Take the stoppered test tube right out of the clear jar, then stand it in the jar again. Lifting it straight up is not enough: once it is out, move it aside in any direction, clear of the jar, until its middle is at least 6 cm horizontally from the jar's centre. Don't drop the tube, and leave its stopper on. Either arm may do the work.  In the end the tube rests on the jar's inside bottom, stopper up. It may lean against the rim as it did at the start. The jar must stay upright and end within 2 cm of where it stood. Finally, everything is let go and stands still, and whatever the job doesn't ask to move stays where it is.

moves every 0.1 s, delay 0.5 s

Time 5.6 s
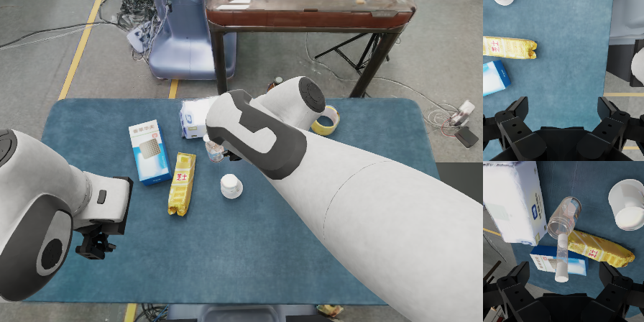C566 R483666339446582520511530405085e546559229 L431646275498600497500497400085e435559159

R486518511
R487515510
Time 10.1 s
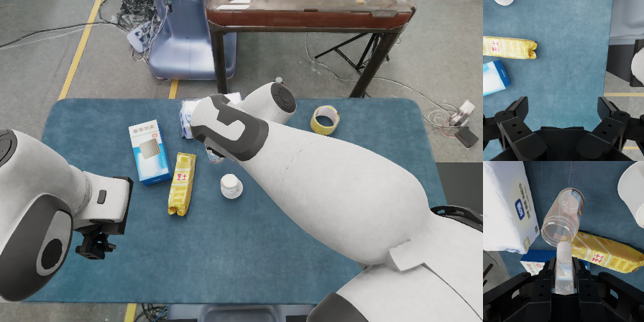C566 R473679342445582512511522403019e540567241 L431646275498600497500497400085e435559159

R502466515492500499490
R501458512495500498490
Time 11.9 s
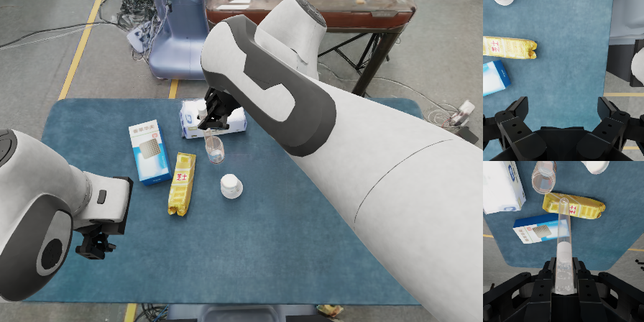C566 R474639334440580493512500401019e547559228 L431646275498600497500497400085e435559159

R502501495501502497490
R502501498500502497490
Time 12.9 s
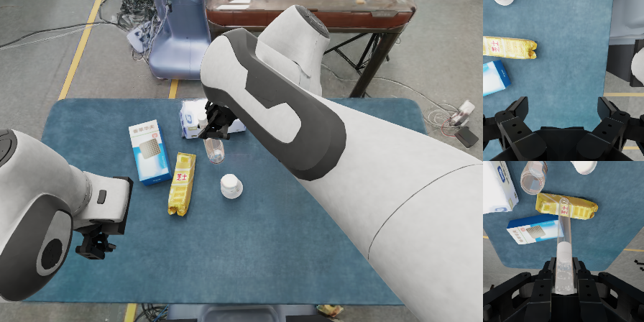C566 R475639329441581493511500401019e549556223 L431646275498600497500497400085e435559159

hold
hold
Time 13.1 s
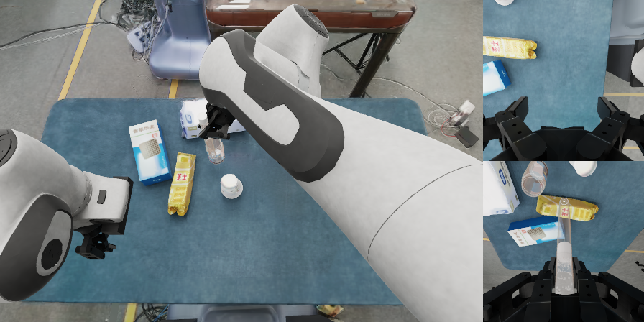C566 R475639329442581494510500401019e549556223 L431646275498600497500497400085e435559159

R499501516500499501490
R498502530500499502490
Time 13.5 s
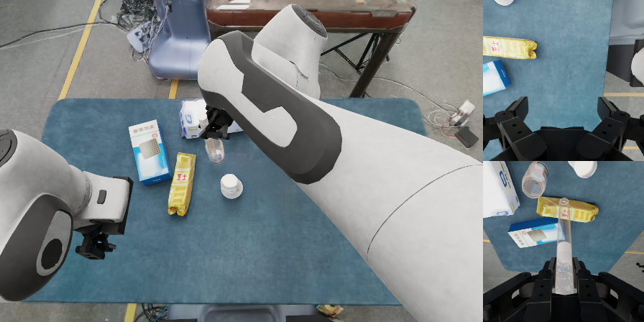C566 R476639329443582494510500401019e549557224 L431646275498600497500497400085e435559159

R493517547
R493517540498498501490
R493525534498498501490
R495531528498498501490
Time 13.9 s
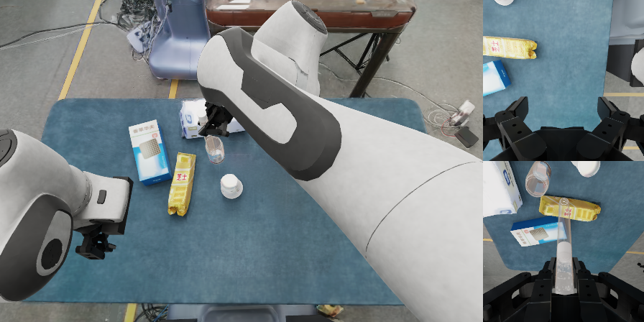C566 R475638332443582495510501400019e548557225 L431646275498600497500497400085e435559159

R497540518498498501490
R499547513
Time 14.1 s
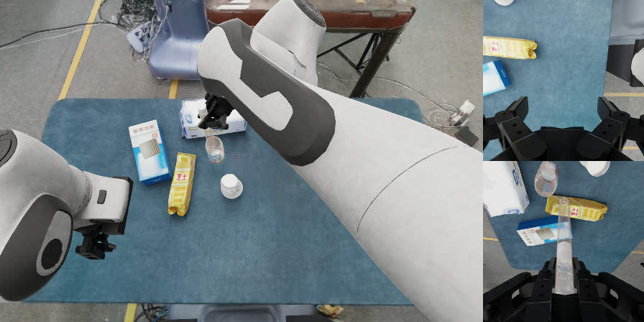C566 R475639337442582496509502400019e547559229 L431646275498600497500497400085e435559159

R499538510
R499540507500498502490
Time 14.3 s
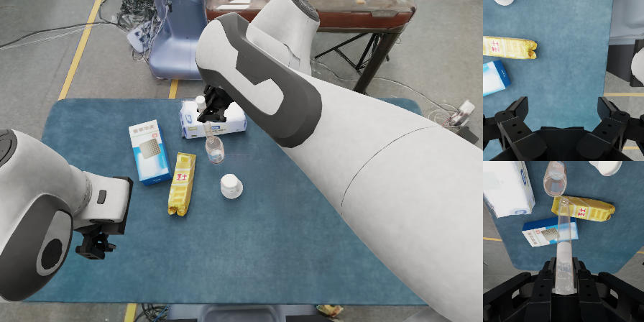C566 R473640341442581497509502400019e546561233 L431646275498600497500497400085e435559159

R498541505501498503490
R497537504501498504490
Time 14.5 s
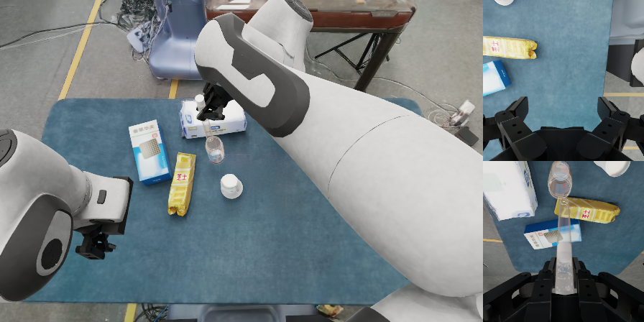C566 R472644345442582496509501400019e544563237 L431646275498600497500497400085e435559159

R498539500503499504490
R498537498504499504490
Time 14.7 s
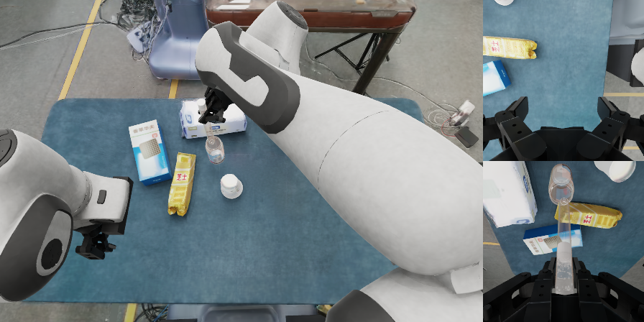C566 R473652346443582495509499400019e543566240 L431646275498600497500497400085e435559159

R499534496505499504490
R499526496504499504490
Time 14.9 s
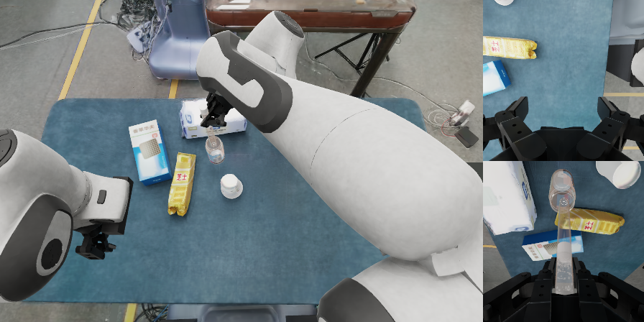C566 R473657347444583494509499400019e542567243 L431646275498600497500497400085e435559159

R500521495505499503490
R500518496505500503490
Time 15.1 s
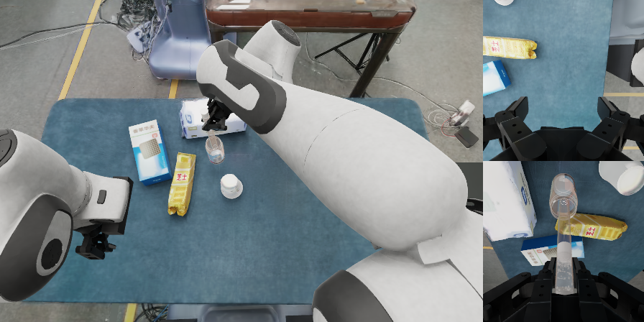C566 R473663347445583494510500400019e542569244 L431646275498600497500497400085e435559159

R500516496506500503490
R500514495505500503490
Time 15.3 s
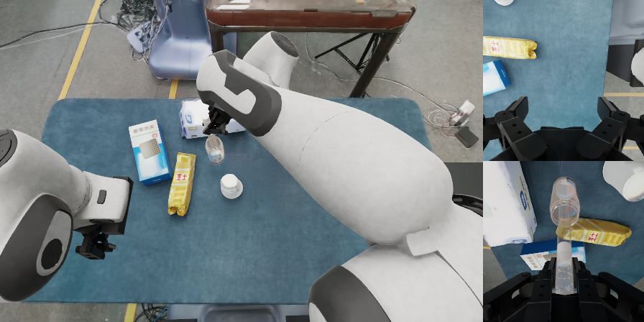C566 R473668347445583496510502401019e541569245 L431646275498600497500497400085e435559159

R500513494505499503490
R501511494504499503490
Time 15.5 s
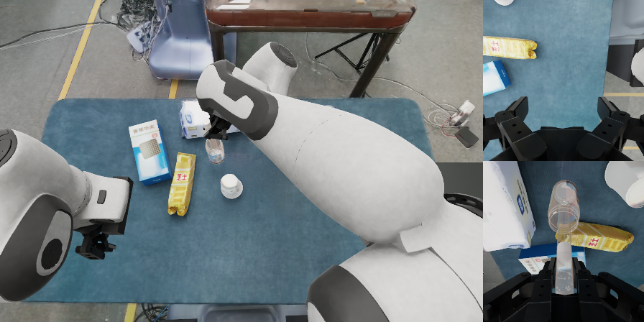C566 R473672346445584497511504401019e541570246 L431646275498600497500497400085e435559159

R501510494504500503490
R501509494504500503490
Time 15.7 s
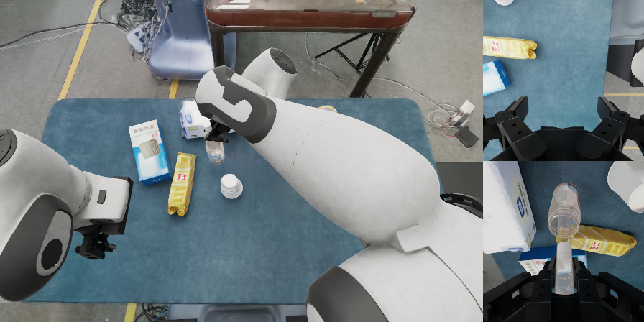C566 R473674346445584500511507401019e541570245 L431646275498600497500497400085e435559159

R501507494503500503490
R501504495502500503490
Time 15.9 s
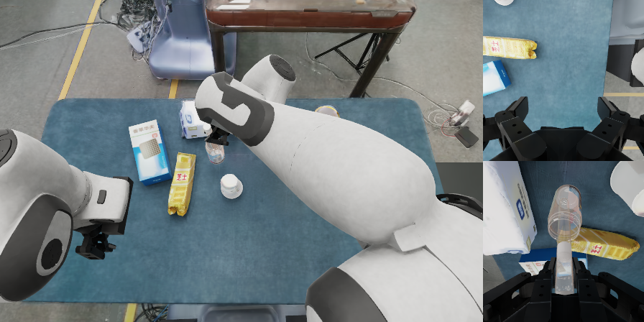C566 R473676346445584502511509401019e540570245 L431646275498600497500497400085e435559159

R501501496501500503490
R501500497501500503490
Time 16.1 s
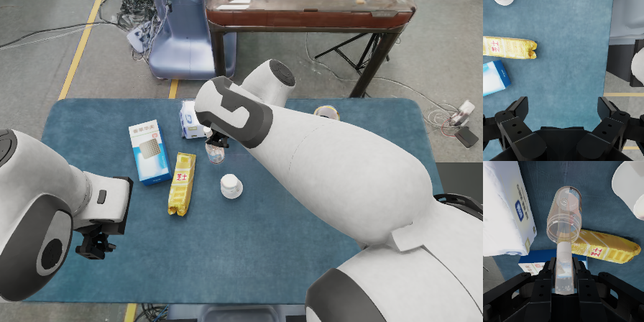C566 R473678345445584503511511401019e540570245 L431646275498600497500497400085e435559159

R501500497501500503490
R501501497
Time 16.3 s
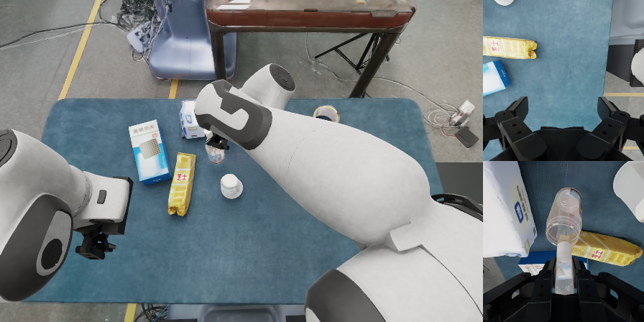C566 R473679345445584505511513401019e540570245 L431646275498600497500497400085e435559159

R501501497
hold
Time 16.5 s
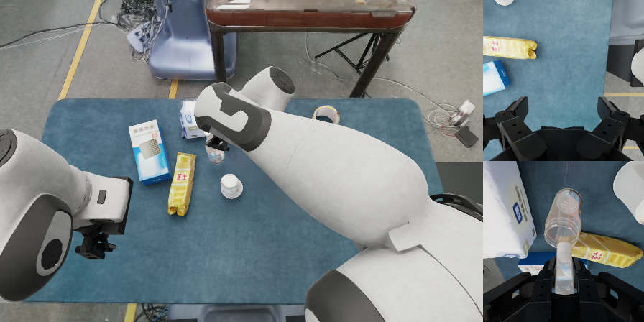C566 R473680345446584505511513401019e540570245 L431646275498600497500497400085e435559159

hold
hold
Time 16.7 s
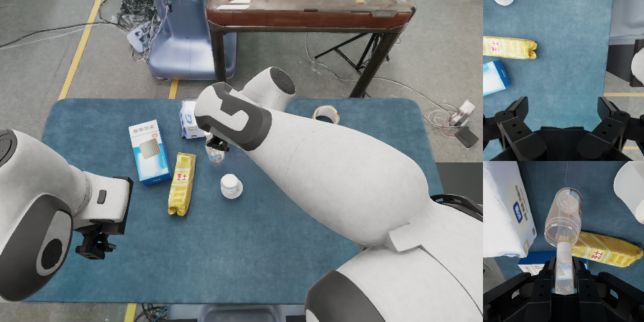C566 R473680345445583505511514402019e540569245 L431646275498600497500497400085e435559159

hold
hold
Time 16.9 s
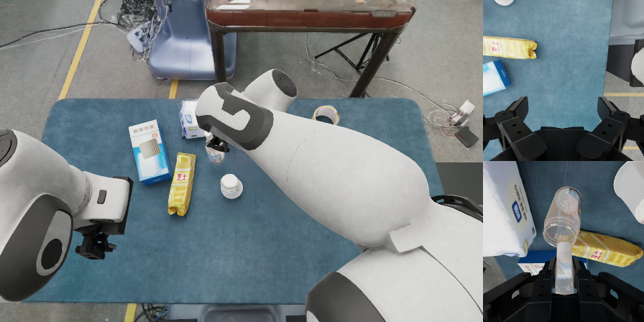C566 R473680344444583506511514402019e540569245 L431646275498600497500497400085e435559159

R500500501500500500523
R500500501500500500523
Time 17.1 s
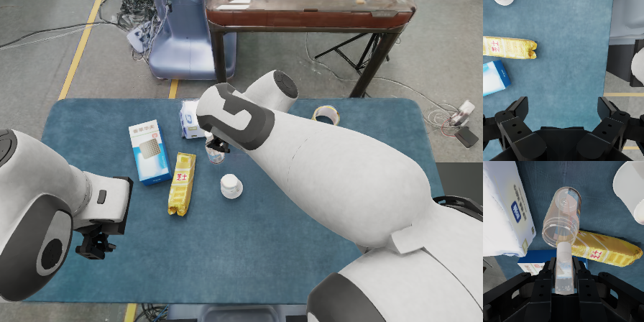C566 R473680344443582506511514402019e540569245 L431646275498600497500497400085e435559159

R500500501500500500523
R500500501500500500514
hold
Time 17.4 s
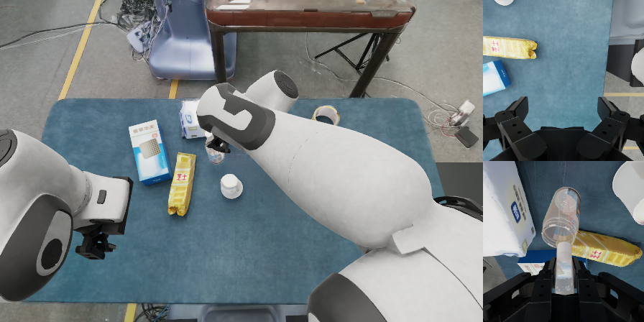C566 R473680344443582506511514402019e541569244 L431646275498600497500497400085e435559159

hold
hold
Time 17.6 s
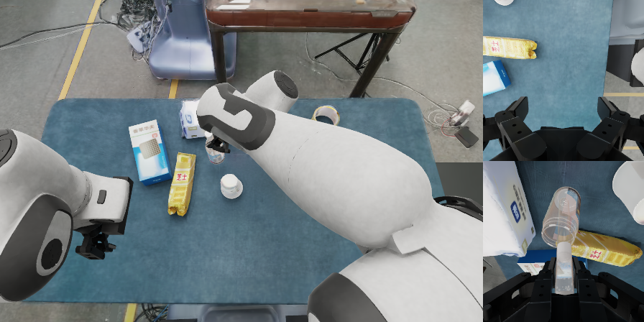C566 R473680344443582506511514402024e541569244 L431646275498600497500497400085e435559159

hold
hold
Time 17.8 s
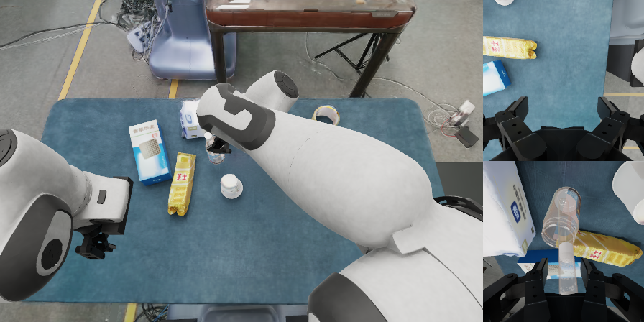C566 R473680344443582506511514402041e541569245 L431646275498600497500497400085e435559159

hold
hold
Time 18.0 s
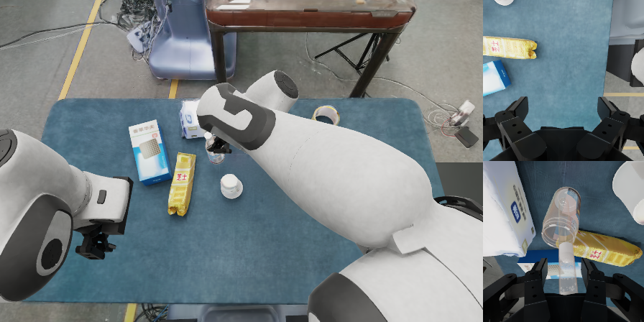C566 R473680344443582506511514402042e541569245 L431646275498600497500497400085e435559159

hold
R506490500500500500540
R513481499500500500540
R522464497500500500540
R529452494499499500528
R530442490499499499515
R529439487498499498500
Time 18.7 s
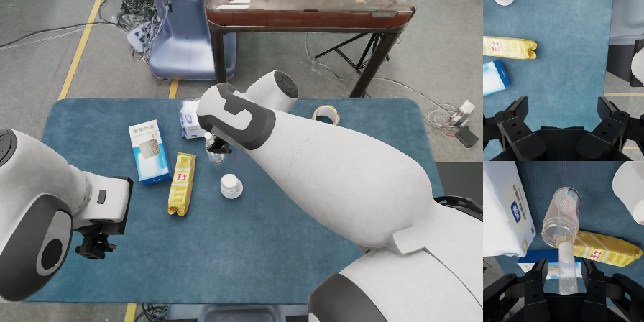C566 R473680344443582506510514402043e541569244 L431646275498600497500497400085e435559159

R521458486497499497500
R513479486497500496500
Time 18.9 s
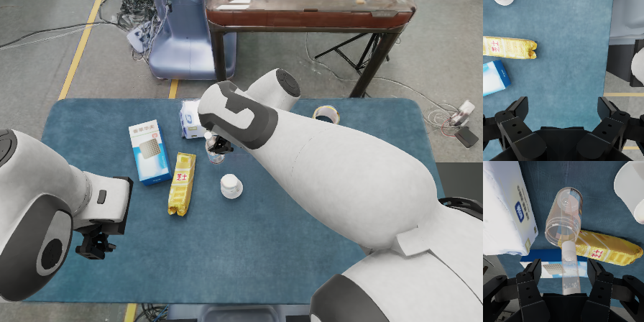C566 R474677345443582507510515402063e542568244 L431646275498600497500497400085e435559159

R508498488496500496500
R505509490496500496500
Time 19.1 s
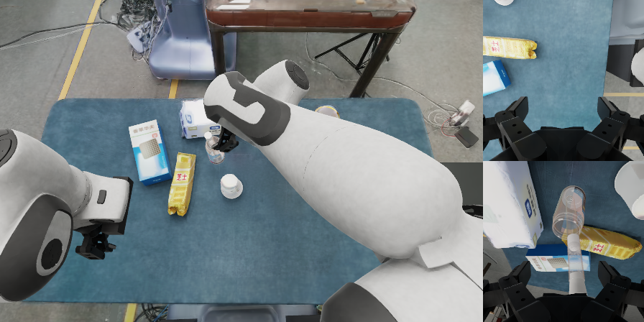C566 R477670346441581508510516402084e544566241 L431646275498600497500497400085e435559159

R505511492496500496500
R504509494496500496500
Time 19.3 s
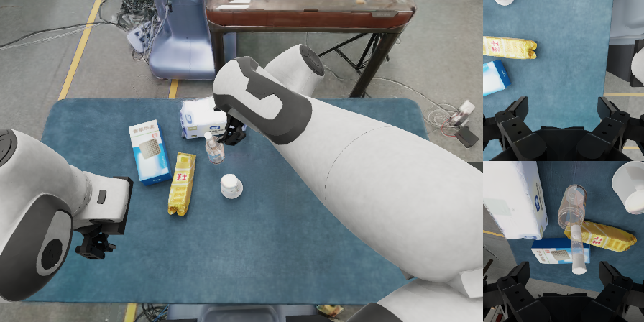C566 R481660346440580508510517402085e546563236 L431646275498600497500497400085e435559159

R503506496497500497500
R501503498
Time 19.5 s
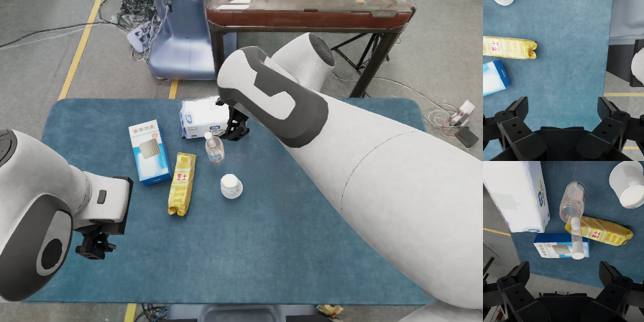C566 R483654345440580509510518402085e547561233 L431646275498600497500497400085e435559159

R500501500
hold
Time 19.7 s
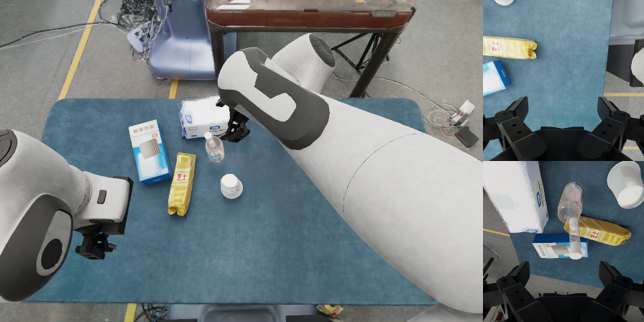C566 R483655344441580508510517402085e548560233 L431646275498600497500497400085e435559159

hold
hold
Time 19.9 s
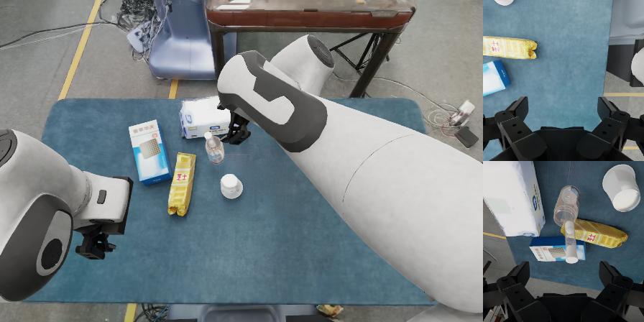C566 R484656343442581507510515402085e548560233 L431646275498600497500497400085e435559159

hold
hold
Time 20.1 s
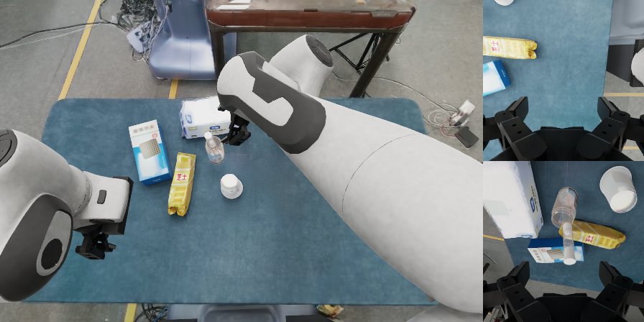C566 R484657343443582506511514402085e548560233 L431646275498600497500497400085e435559159

hold
hold
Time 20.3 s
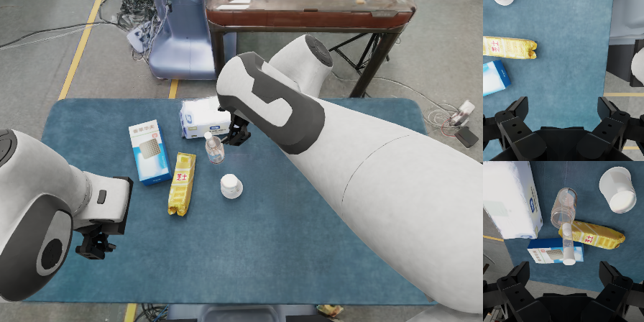C566 R484657342443582506511514402085e547560233 L431646275498600497500497400085e435559159

hold
hold
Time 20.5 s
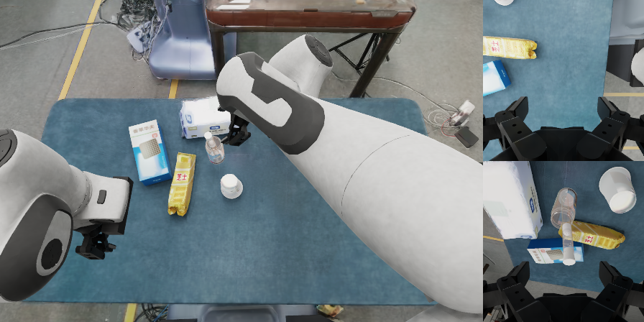C566 R484657342443582506511514402085e547560233 L431646275498600497500497400085e435559159

hold
hold
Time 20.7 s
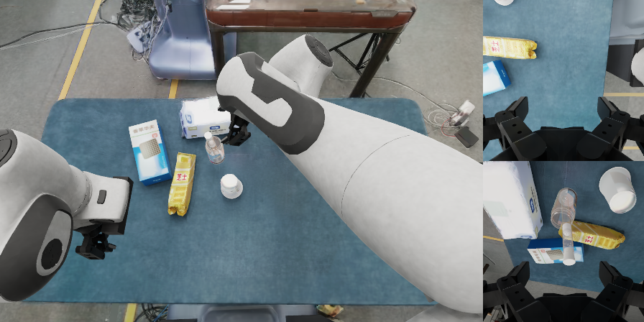C566 R484657342443582506511514402085e547560233 L431646275498600497500497400085e435559159

hold
hold
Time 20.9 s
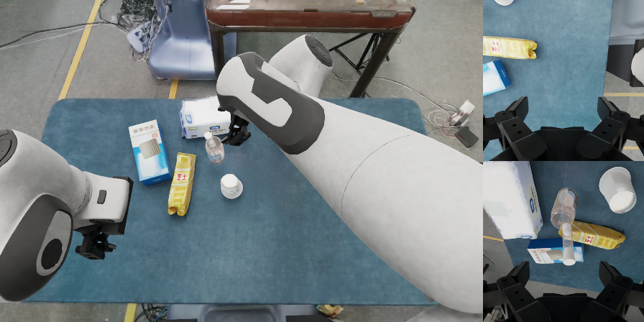C566 R484657342443582506511514402085e547560233 L431646275498600497500497400085e435559159

hold
hold
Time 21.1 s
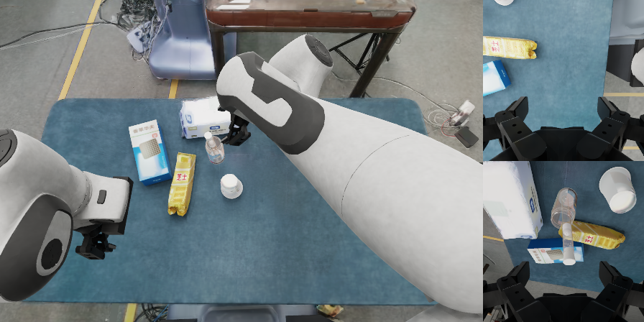C566 R484657343443582506511514402085e547560233 L431646275498600497500497400085e435559159

hold
hold
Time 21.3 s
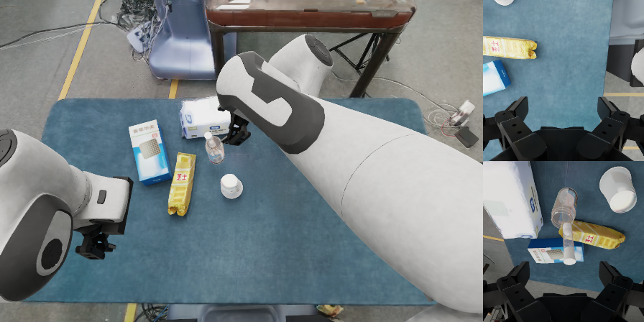C566 R484657343443582506511514402085e547561233 L431646275498600497500497400085e435559159

hold
hold
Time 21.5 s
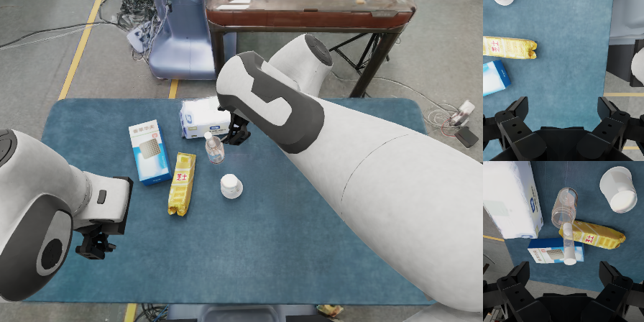C566 R484657343443582506511514402085e547561233 L431646275498600497500497400085e435559159

done
